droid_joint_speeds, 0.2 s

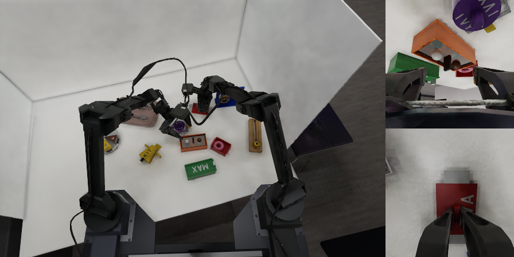R joints 21 49 -17 11 51 -62, 490 -61 21, 5 20 -98, 97 -22 0, 7. L joints -21 34 9 135 -66 -50, 331 24 81, -38 -55 -74, 81 -58 1, 67. Camera -118 6 942, 47 -2 -88, -5 -100 -1

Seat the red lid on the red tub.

[-0.01, -0.21, 0.07, -0.02, 0.14, 0.02, 1.00, 0.01, -0.03, 0.05, 0.00, 0.01, 0.02, 0.62]
